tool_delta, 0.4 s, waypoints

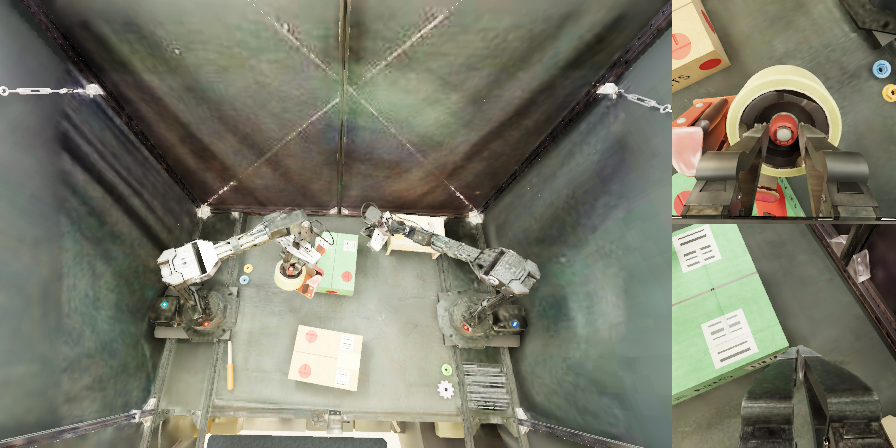R 111 1015 469, -63 71 32, 46 1 89, 0. L -141 922 292, -23 91 -34, -82 1 57, 24. Camera 1137, 1 90 44, 100 -1 0

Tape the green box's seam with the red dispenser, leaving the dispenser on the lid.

R500500500 L497497482483495535476
